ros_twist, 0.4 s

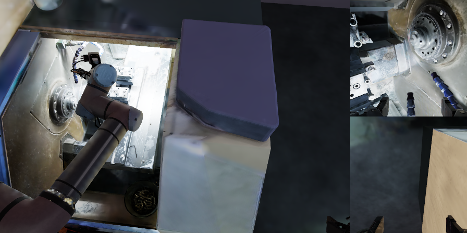R 378 -446 427, 48 1 -88, 0 100 1, 87. L 875 420 248, 45 50 -74, 2 82 57, 76. Camera 265 -14 1122, 47 5 -88, 11 -99 0

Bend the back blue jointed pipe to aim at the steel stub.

right_twist: {linear: {x: 0.000, y: 0.000, z: 0.000}, angular: {x: 0.00, y: 0.00, z: 0.00}}
right_gripper: {position: 0.087}
left_twist: {linear: {x: -0.028, y: -0.006, z: 0.016}, angular: {x: 0.00, y: 0.00, z: 0.00}}
left_gripper: {position: 0.087}
